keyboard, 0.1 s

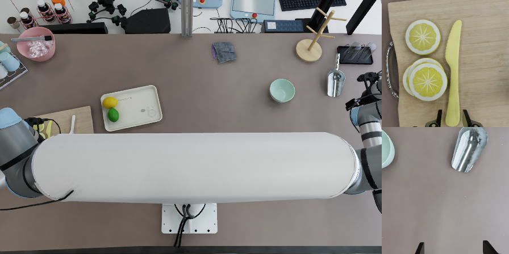R 805 1382 612, -5 100 2, 98 4 20, 88. L -707 1547 455, 0 100 1, 99 0 12, 35. Camera 1591, 1 94 35, 100 -1 0

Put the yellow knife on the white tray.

L> f1
